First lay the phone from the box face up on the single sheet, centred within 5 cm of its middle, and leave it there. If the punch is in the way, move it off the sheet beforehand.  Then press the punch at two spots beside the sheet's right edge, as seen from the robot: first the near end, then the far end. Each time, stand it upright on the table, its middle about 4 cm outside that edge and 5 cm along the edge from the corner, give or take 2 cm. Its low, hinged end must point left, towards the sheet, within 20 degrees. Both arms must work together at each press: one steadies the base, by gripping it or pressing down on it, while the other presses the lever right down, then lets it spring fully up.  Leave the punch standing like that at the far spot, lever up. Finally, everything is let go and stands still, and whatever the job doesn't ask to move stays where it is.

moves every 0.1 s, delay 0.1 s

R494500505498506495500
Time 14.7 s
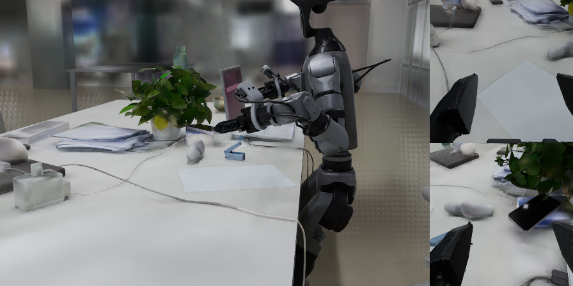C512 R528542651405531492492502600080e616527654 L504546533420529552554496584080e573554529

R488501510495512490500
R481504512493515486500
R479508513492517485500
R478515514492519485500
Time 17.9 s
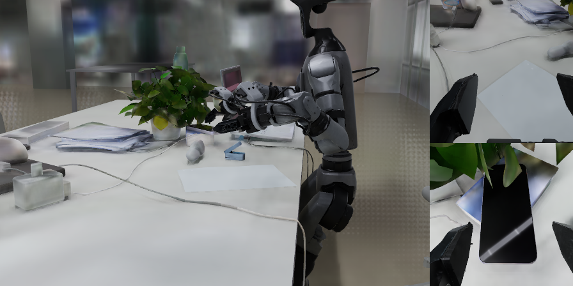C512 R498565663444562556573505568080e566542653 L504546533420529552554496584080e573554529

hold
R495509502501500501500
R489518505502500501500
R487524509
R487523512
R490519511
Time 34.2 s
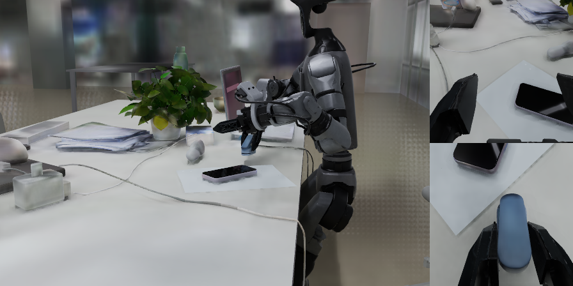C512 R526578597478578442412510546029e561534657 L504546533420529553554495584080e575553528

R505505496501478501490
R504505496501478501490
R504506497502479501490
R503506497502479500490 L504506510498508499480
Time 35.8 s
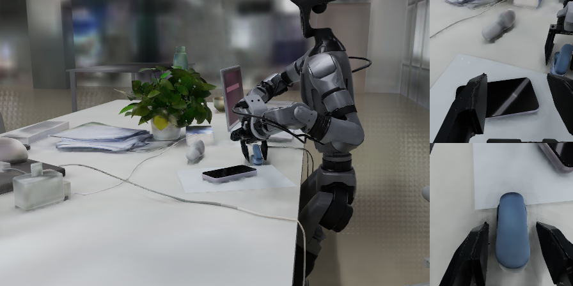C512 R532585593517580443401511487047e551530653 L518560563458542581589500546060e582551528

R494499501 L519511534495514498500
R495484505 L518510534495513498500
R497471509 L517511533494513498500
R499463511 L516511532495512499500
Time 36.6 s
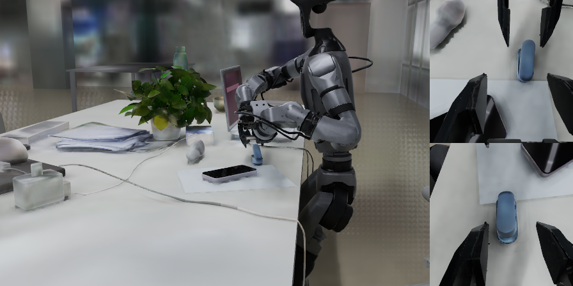C512 R531573596514580441401509489047e553524657 L528567582483552584598499521060e578551526

R498489501496502505500 L505509513498505500500
R499491499496501504500 L504508511498504500500
R500493499497501502500 L503505510498503500500
R500494499497501502500 L502504509498502500500
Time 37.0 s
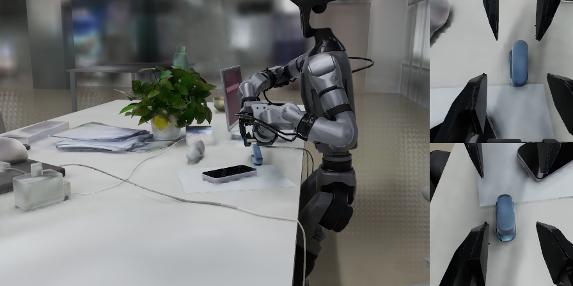C512 R530570597509578439401503490047e555523659 L530570586488554583599499516060e576552527

R500494500497501502500 L502505508499502500500
R500494500497501502500 L502504508499503500500
R500494500498501502500 L502503507
R500496500 L501501505
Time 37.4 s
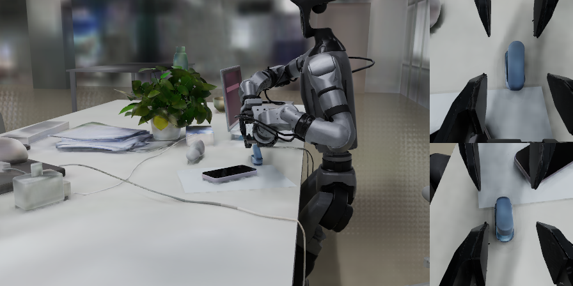C512 R530568597506577437400500491047e556523660 L531572588491556582599498513060e575552527

L500501502
hold
L499499501
L499498502
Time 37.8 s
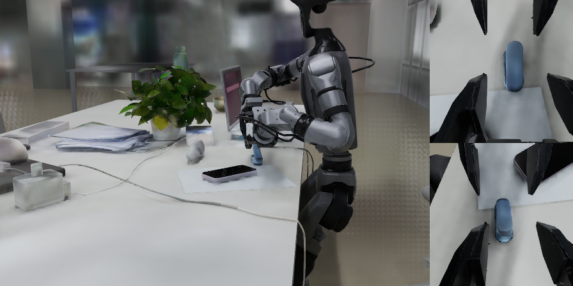C512 R530568597506577436400500491047e556523660 L531573588491556582599497512060e575552527

L499498501
L499498501
L499498501
hold
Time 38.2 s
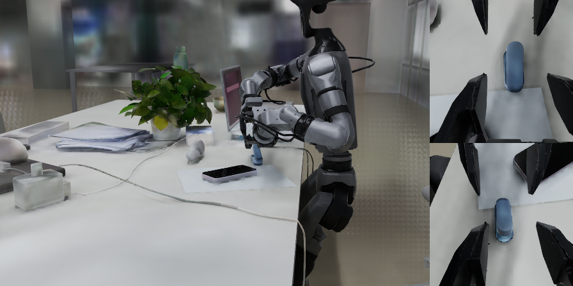C512 R530568597506577436400500491047e557522661 L531572588491556582599498513060e575552527

hold
hold
R500500502499501499461 L500513507497499500489
R499500505498502499461 L500528512494499500489
R499500504498502499475 L502528511495499499494
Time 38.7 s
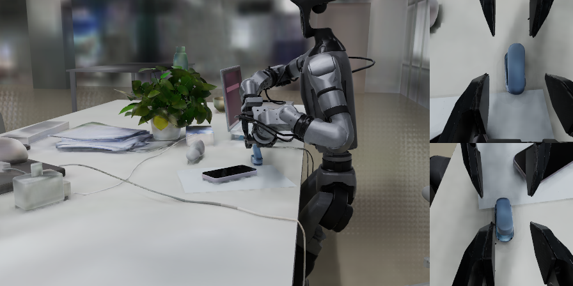C512 R530568598505576435400501493015e557523661 L531575590489558581599499514050e574553528

R498500502499501500494 L502524509496500499500
L501521509
L500519508
L501515506
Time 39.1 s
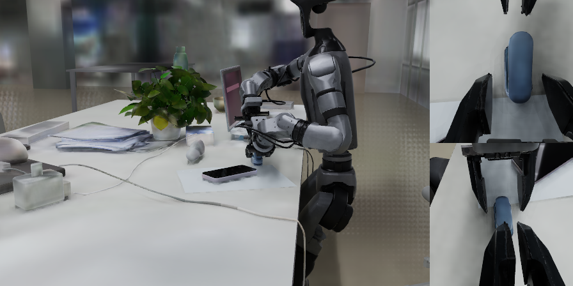C512 R530568598505576435400501494008e558523661 L531583593489561579599499514050e574554531

L501508503500500500460
L501504502500500500460
L501502501500500500463
L502502500499500499473
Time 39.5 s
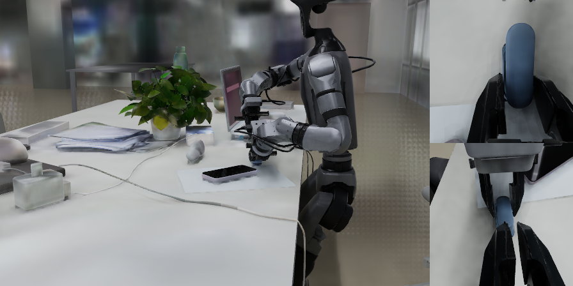C512 R530568598505576435400501494008e558523661 L531585594489560579599500514028e574555531

L502502500499500499473
L502502500500500499473
L499499503
L496496505500499499490
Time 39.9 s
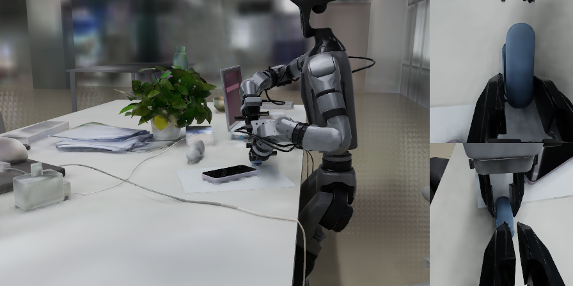C512 R530568598505576435400501494008e558523661 L531585594489560579599500514028e573555532

L495498506
L495500506500499500490
L497502505
L498504503
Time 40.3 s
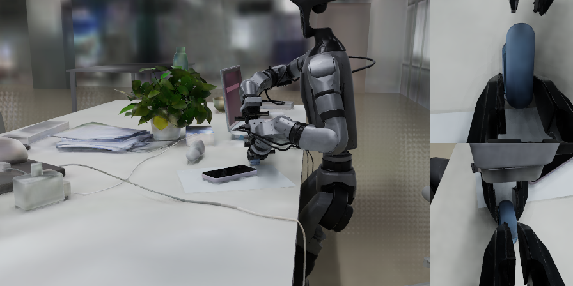C512 R530568598505576435400501494008e558523661 L529584596489561579599498516028e572556533

R501509502 L499503501
R501517504 L499503500
R501522505 L499502499
R500515504 L500503499
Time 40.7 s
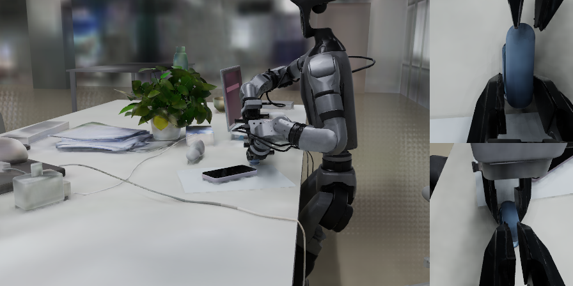C512 R530572599505575434400501494008e559524661 L529585597488560579599499515028e572556534

R500512503 L500502498
R501513503 L500502498
R502514503 L500502498
R502512504 L500502498
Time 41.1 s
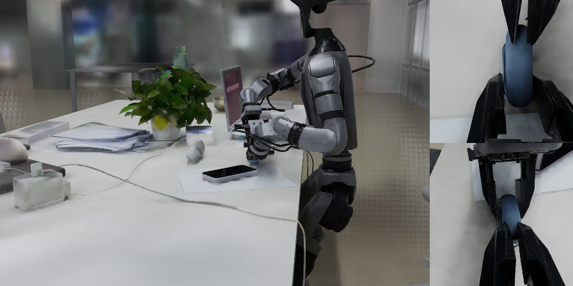C512 R530575599505575434400500493008e559526661 L529585597488560579599499515028e572556534

R502511504 L500502498
R502511503 L500502499
R502511503 L500502499
R503509502 L500502499
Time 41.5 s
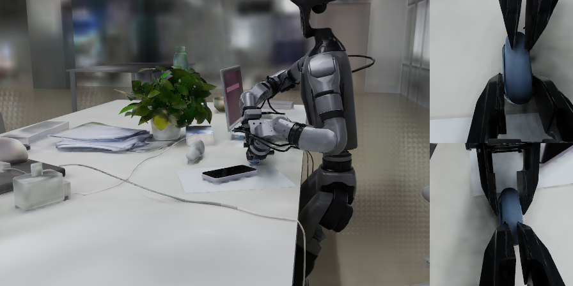C512 R530578600505575434400500493008e560527661 L529585597488560579599499515028e572556534

R503506502
R503506502
R503506502
R503506502
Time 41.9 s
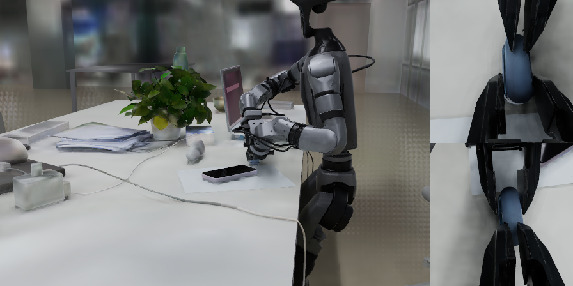C512 R530578600505575434400499492008e560528660 L529585597488560579599499515028e572556534

R503506503
R503505503
R503505503
R503505503
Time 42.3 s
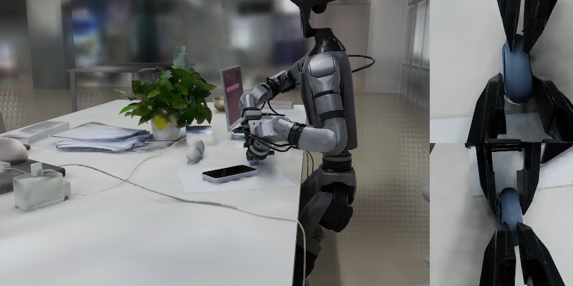C512 R530579600505574433400499492008e560527660 L529585597488560579599499515028e572556534

R503505502
R503505503
R503505503
R503505502
R503505503
R503493500
R502480497
R502469495
R499462492
R500472494
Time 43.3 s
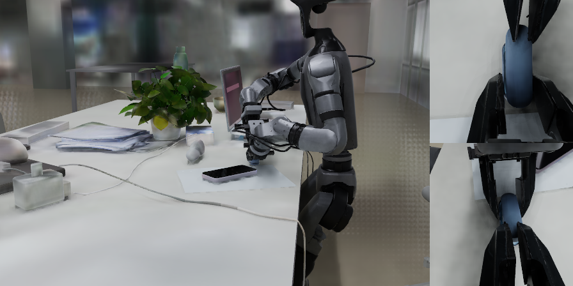C512 R530571599505576435400500493008e559525661 L529585597488560579599499515028e572556534

R500482497
R500488498
R499488499
R488484496499505501500 L489492493500498500490
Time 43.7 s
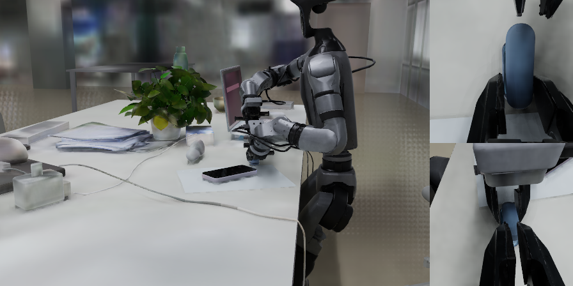C512 R530568599505576435400502494008e557522661 L529585597488560579599499515028e571556533

R477481494498510501500 L478483487500496500490
R473481493497512501500 L474478485501496500490
R468486493497513500500 L470478489504497502490
R463489492497513501500 L466480491505498503490
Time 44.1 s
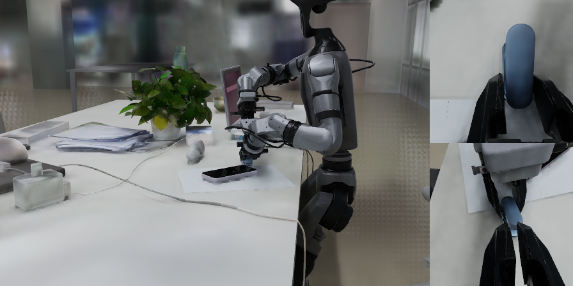C512 R523563597498575434400502505008e554522659 L521582591485563576598498521028e566555533

R460491491497513501500 L463485489504498502490
R458494492497514501500 L462488489504498502490
R456495491497515501500 L461490490504497502490
R456495492498515502500 L461490491504497503490
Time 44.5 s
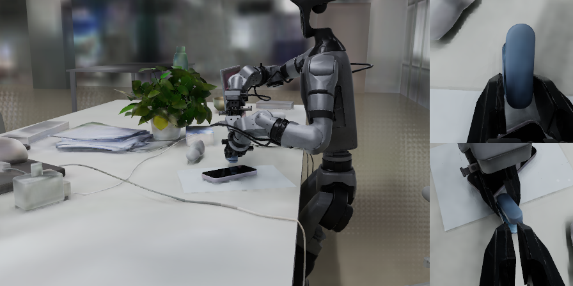C512 R510563593488574433402503521008e549523653 L508580586481562576596497526028e559554533

R455495493498515502500 L460492492503497503490
R456496493498515502500 L460493494503497503490
R458496494498514503500 L463493496502497503490
R470495497498510503500 L475493499502498503490
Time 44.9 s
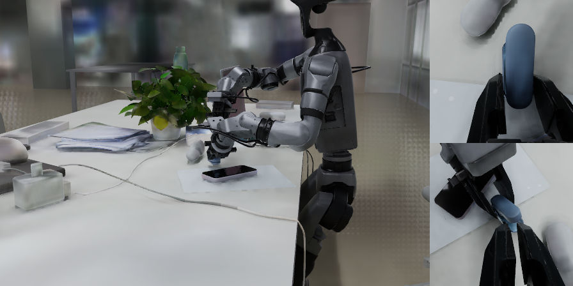C512 R497564590477573435407504536008e544524646 L495581583477562575595497532028e551552535

R475495497498509503500 L479494502502499503490
R477495496498508504500 L480494504502499504490
R477495494498507504500 L479493505503500504490
R479494497499506504500 L482493505502500504490
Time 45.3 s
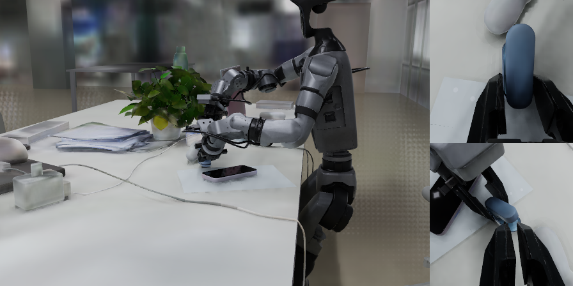C512 R490566589470572437411503546008e542525641 L490582582475563574594496535028e547551537

R482493496499505503500 L484492506502500504490
R485493496499504503500 L486492507502500505490
R486493496498503503500 L487491507502501505490
R486493496498503504500 L487490506502501505490
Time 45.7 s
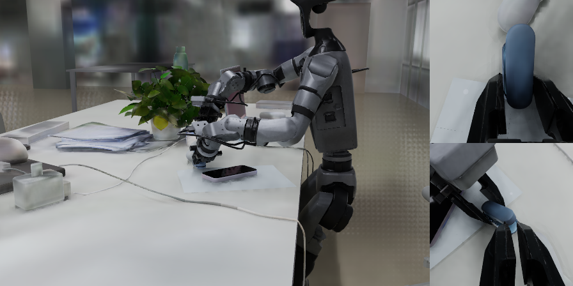C512 R486567588467572439414503551008e540525638 L486584582474563573593496537028e544550538

R486492496499503504500 L487489506503501505490
R488492495499502503500 L488489507503501505490
R491491496499501503500 L490488507503501505490
R494491497499500503500 L492488506502501505490
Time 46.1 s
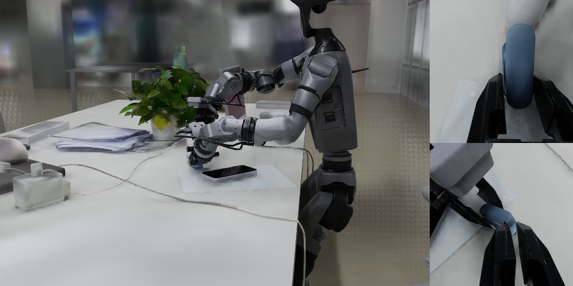C512 R484567588464572440416503554008e540525636 L484584582473563573593496538028e543550539

R496490497499499503500 L494487506502502505490
R496491497499499503500 L494488506503502505490
R496491497499499503500 L494488506503502505490
R497492497 L494488506503502505490
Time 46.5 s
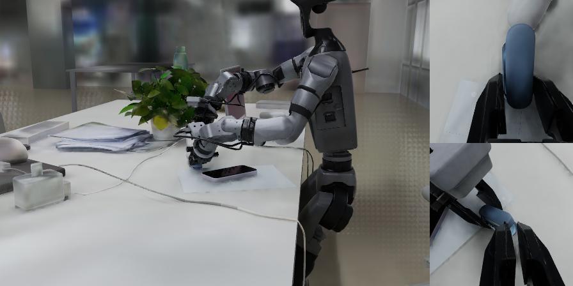C512 R483566588463571440416502554008e539525636 L484584582473563573593497537028e542550539

R498495498 L495489505502501504490
R499497499 L497491504502501503490
L498494503
L499497502
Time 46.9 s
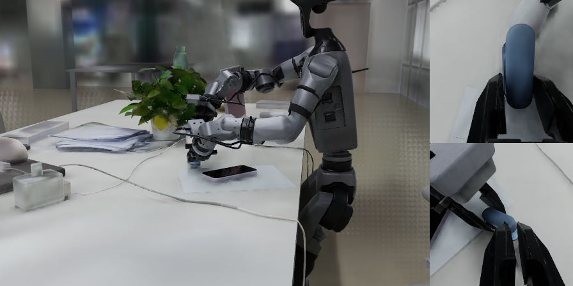C512 R483565587463570439415501553008e539525636 L483582583471561574593499537028e542550540

L500498502
hold
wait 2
R495503499500503500500 L496504501499499499490
R490505498500505500500 L491507503499498499490
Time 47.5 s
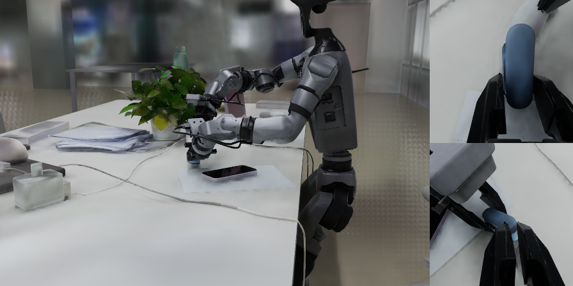C512 R482565587462570439416501554008e539525635 L482581583471560574593499536028e541549540

R489508498499506500500 L491511503
R492509499499505500500 L494514502498498500490
R496509500500504500500 L497512501
R499509500 L499509502
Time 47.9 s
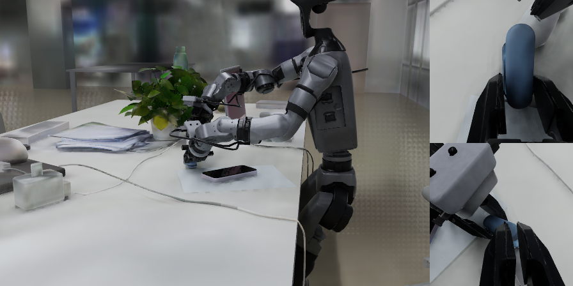C512 R479566586458569441419501559008e539525633 L480584585470561574592499539028e540549542

R501517503 L499505500
R502524504 L500504500
R503526504 L501504499
R503519502 L501504499
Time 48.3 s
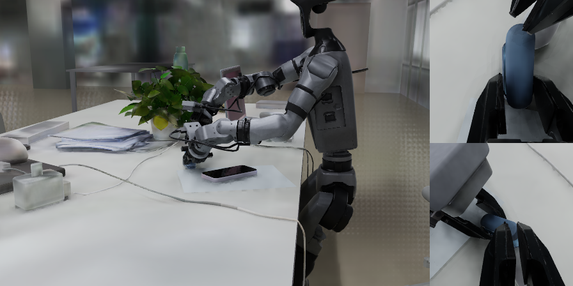C512 R478572587456569442420501560008e539527631 L479585585469560574592499539028e540549543

R503516502 L501504499
R505518503 L501504499
R505519503 L501504499
R505517503 L501503499
